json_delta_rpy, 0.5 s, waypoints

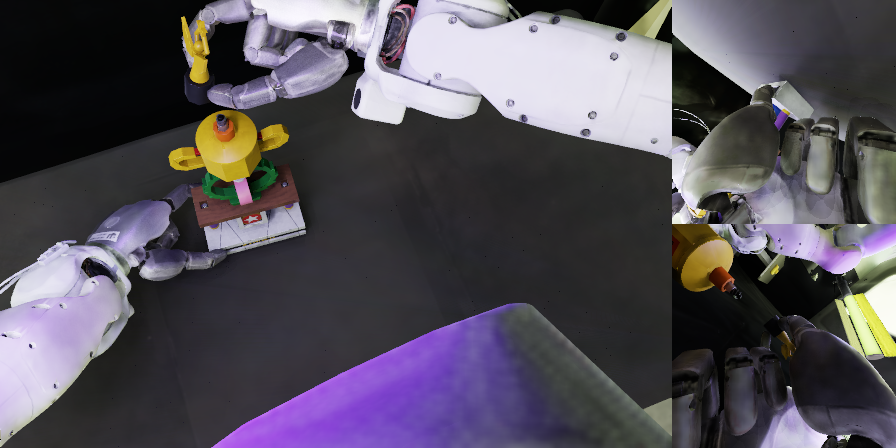R 530 15 336, -16 95 -26, -99 -17 -1, 21, tips -29 -81 198, -24 -107 195, -14 -76 99, 6 -79 90, 22 -88 79. L 533 79 20, -6 -64 -77, 100 -10 1, 70, tips -54 58 199, -52 142 199, -18 73 100, 1 74 93, 22 80 85. Camera 187 29 789, 35 -14 -93, -37 -93 0

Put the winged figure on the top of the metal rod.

{"right": {"position": {"x": 0.8, "y": -5.1, "z": -2.6}, "rotation": {"roll": -3.8, "pitch": -0.2, "yaw": -0.1}, "grip": 0.00}, "left": {"position": {"x": 0.1, "y": 0.1, "z": -0.1}, "grip": 0.28, "thumb": {"thumb_x": -0.1, "thumb_y": -0.2, "thumb_z": 0.0}, "index": {"index_x": 0.2, "index_y": -0.4, "index_z": 0.0}, "ring": {"ring_x": 0.1, "ring_y": -0.1, "ring_z": 0.1}}}
